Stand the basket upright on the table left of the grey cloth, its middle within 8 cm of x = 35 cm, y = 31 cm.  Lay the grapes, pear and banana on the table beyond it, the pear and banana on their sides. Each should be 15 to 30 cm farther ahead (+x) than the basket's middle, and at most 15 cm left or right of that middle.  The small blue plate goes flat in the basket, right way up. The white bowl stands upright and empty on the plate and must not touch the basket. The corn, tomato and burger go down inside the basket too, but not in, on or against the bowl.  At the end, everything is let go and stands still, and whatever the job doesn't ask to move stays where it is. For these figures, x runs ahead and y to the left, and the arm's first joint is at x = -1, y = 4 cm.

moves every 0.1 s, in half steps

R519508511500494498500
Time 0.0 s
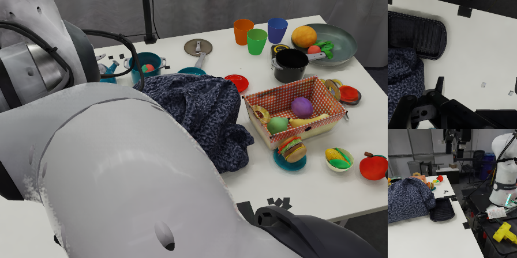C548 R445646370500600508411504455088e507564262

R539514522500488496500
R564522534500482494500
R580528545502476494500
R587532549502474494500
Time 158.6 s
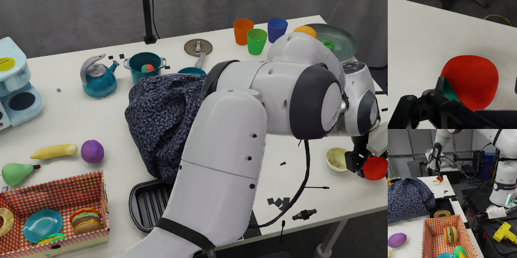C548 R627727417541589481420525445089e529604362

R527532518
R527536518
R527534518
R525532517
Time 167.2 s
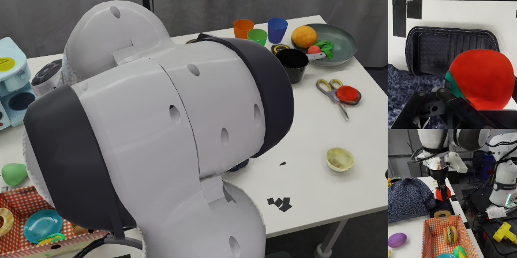C548 R463693385533595502410531469072e494557306

R404486505510508499490
R404490505510508499490
R404492505510506499490
R402492504508506496490
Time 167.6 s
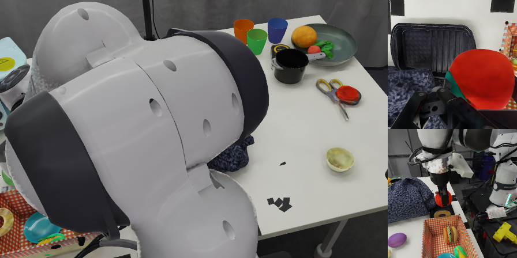C548 R450693382532595504410532471072e490557307

R402494504508508496490
R402496504508508498490
R425496510508506498490
R433498510506506498490
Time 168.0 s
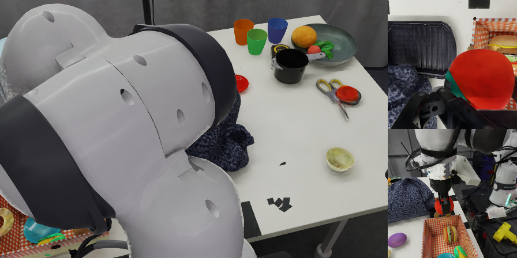C548 R438693380532594506409533473072e484558309

R441496513506506498490
R443496511506506498490
R445494511506506498490
R451494509506506498490
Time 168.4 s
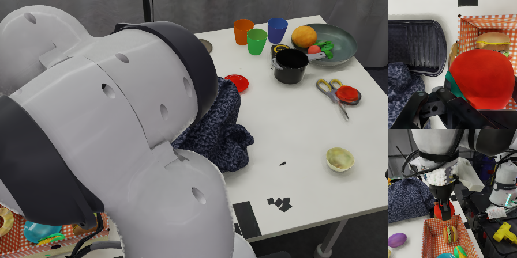C548 R431694379533594506409533474072e481559311

R457494512506506498490
R463494512506506498490
R465494512506504498490
R471494512504504498490
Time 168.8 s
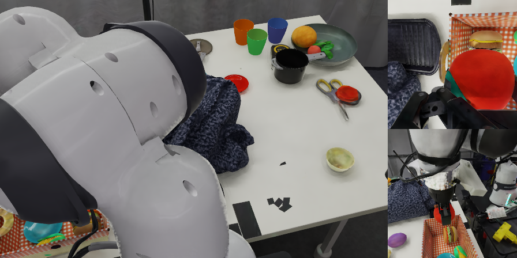C548 R428695379533594507409534475072e479560312

R471492512504504500490
R471492512504504500490
R473492513504504500490
R475492511506504498490
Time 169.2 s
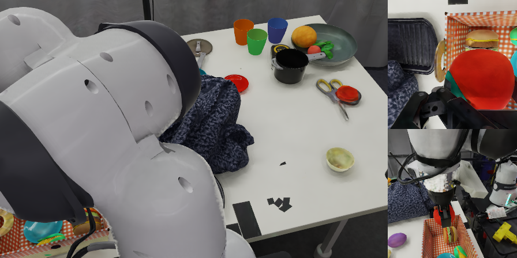C548 R426695379533594507409533475072e478560313

R479492511506504498490
R483490513504504498490
R485490513504504500490
R485490515504504500490
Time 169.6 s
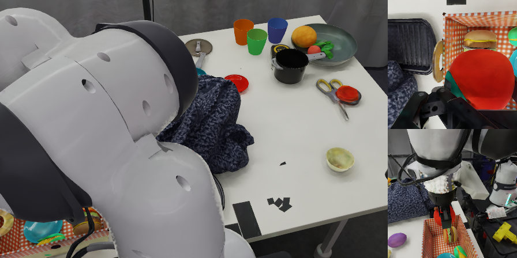C548 R425695379533594507409534475072e477561313

R485490515504504500490
R489492513
R493494510
R498498506
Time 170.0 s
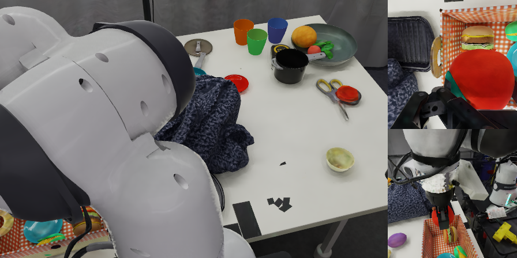C548 R423694380533594508409534477072e476561313

R502500504
R504500504
R504500502
R504500502
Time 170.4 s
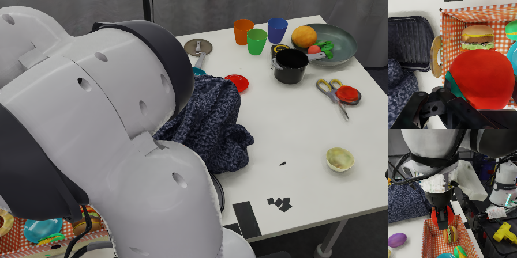C548 R423694380533594507409534478072e476561314

hold
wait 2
R503516516
R504534534
R503556550502498500490
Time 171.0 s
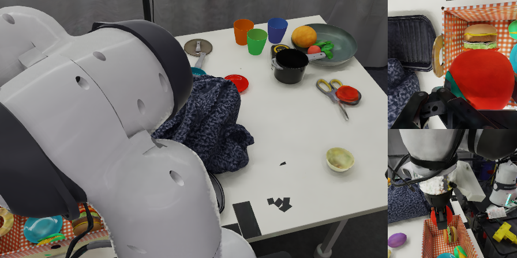C548 R424695382534594507409535478072e475562315

R501574562
R499584556
R499588548
R498588534
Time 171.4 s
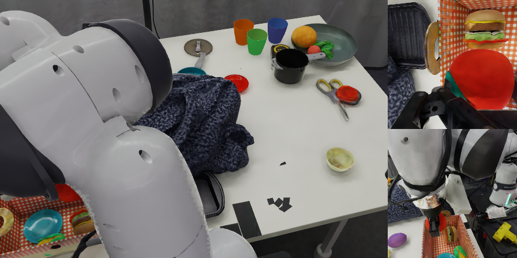C548 R426706388535594507409535478072e469566322

R499584524
R499582518
R499574514
R499558512
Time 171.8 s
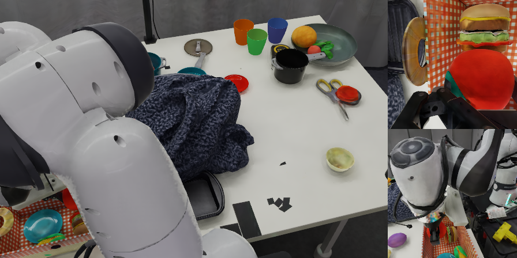C548 R427718389535594507409535477072e464571327

R497548510
R497540510
R496536508
R498532508
